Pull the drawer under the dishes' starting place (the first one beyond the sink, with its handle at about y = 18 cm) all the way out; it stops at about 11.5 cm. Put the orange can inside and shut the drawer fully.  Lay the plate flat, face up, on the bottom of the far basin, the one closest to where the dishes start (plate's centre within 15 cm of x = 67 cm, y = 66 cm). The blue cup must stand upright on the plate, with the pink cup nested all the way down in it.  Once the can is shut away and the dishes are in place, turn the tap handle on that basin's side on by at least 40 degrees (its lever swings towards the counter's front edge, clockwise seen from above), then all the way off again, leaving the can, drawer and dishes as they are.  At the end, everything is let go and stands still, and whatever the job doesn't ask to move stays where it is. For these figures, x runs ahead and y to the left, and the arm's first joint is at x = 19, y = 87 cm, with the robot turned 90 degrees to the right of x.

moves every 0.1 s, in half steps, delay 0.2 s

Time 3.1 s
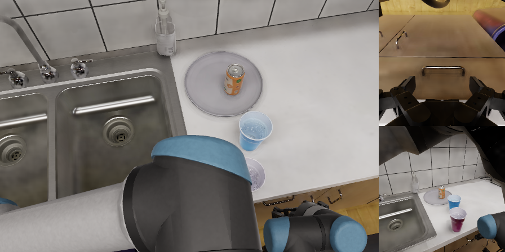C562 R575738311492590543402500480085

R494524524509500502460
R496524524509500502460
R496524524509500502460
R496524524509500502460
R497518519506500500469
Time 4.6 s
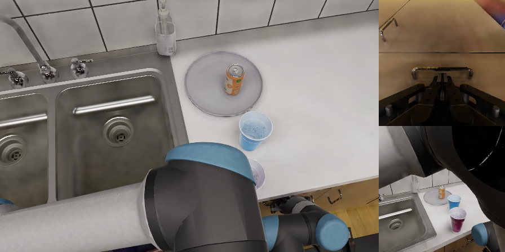C562 R573751321489586550402500480001

R503496497
R504490493
R504488491496500499499
R506490490493500498499
R506492490491500496499
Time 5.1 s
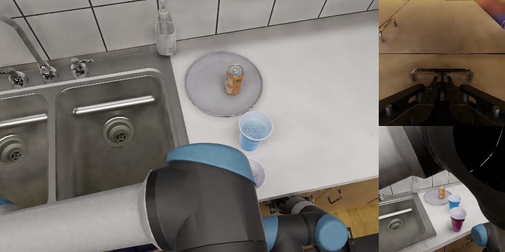C562 R573752321489586550402499480001

R505492488491500496499
R509494479482500494499
R511496468474500494499
R511496470474500494499
R511496470478500495499
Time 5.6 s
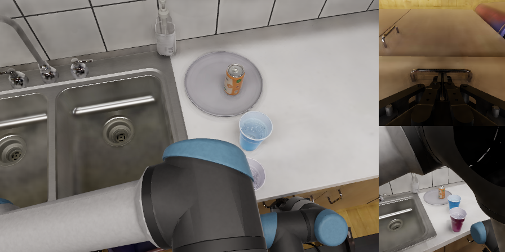C562 R573752318491590542402500480001

R511496468480500495499
R511496462476500494499
R511494462480502495499
R512494464484502496499
R512494464489500497499
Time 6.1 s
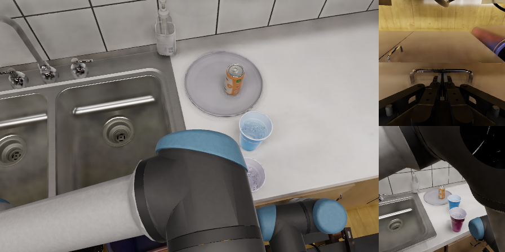C562 R574753311494597525402499480001

R513496462487500497499
R513494460491500496499
R513494460493502498499
R513492460495500497499
R515494459
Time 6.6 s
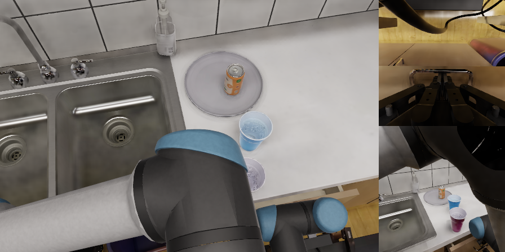C562 R576753304496598517402499480001

R515492459495500497499
R515492459495502497499
R511492470
R511492477
R509492479
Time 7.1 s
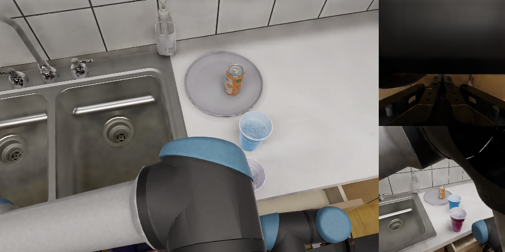C562 R577753297497599514402500480001

R511492477
R509492479
R508492484
R509492485
R509492485
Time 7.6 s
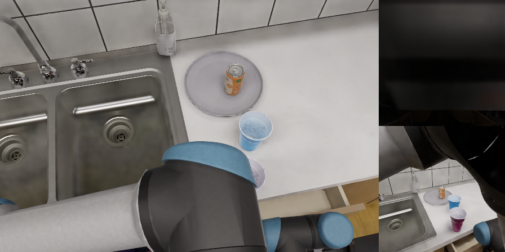C562 R578753294497599514402500480001

R507492488
R508492490
R508492490
R507444494
R505396497
R507356496
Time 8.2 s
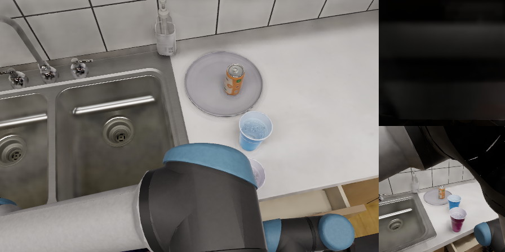C562 R578753293497599514402500480001

R507354494
R505362495498500499540
R505368495496500499540
R505374495493500498540
R503376497493500498540
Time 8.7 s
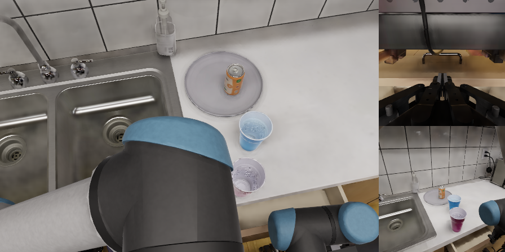C562 R578726293497599513402500480007

R501376498491500498540
R501376498491500498536
R504416499493500498524
R504456499497500497513
R504490499
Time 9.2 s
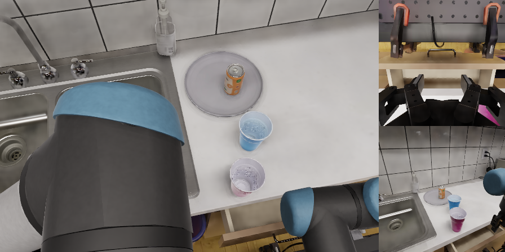C562 R578700293498600507402499480065

R504492499
R504492499
R504492499
R501494498
hold
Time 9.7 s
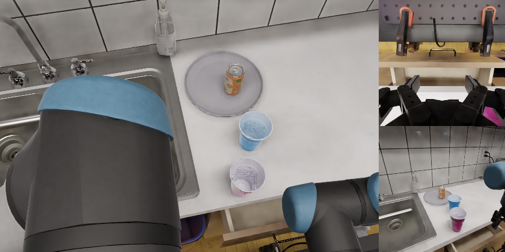C562 R579697293498600507402500480072

hold
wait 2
R500498525
R501490595
R493480695
R470474790
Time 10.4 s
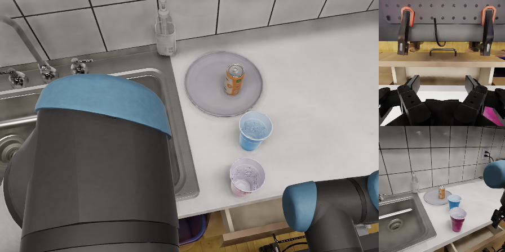C562 R579696295499600507402500480072

R469486712
R439484742
R399478779
R407480752
R379482732
